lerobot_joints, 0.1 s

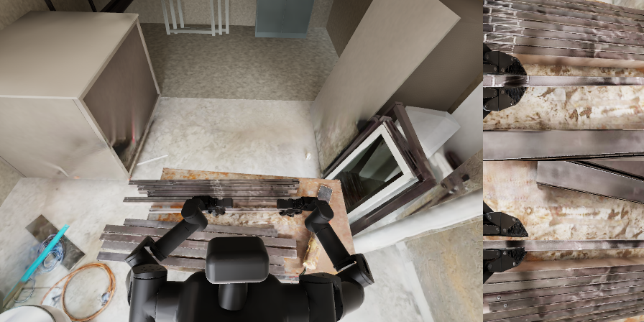R joints -22 -43 28 -91 24 12 67, 511 -236 45, 25 35 -90, 96 5 29, 17. L joints -30 29 -47 -101 -35 43 -66, 495 89 45, 29 -32 -90, -96 -4 -29, 17. Camera -85 -14 1231, 62 1 -79, 3 -100 2
{"right_j1.pos": -22.3, "right_j2.pos": -43.1, "right_j3.pos": 28.1, "right_j4.pos": -91.4, "right_j5.pos": 23.6, "right_j6.pos": 12.2, "right_j7.pos": 67.0, "right_grip.pos": 16, "left_j1.pos": -29.9, "left_j2.pos": 29.0, "left_j3.pos": -46.5, "left_j4.pos": -101.5, "left_j5.pos": -35.2, "left_j6.pos": 42.9, "left_j7.pos": -66.3, "left_grip.pos": 16}

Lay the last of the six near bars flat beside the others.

{"right_j1.pos": -22.2, "right_j2.pos": -43.3, "right_j3.pos": 27.8, "right_j4.pos": -91.9, "right_j5.pos": 23.5, "right_j6.pos": 12.3, "right_j7.pos": 66.9, "right_grip.pos": 5, "left_j1.pos": -29.9, "left_j2.pos": 29.2, "left_j3.pos": -46.4, "left_j4.pos": -101.9, "left_j5.pos": -35.1, "left_j6.pos": 42.7, "left_j7.pos": -66.1, "left_grip.pos": 5}
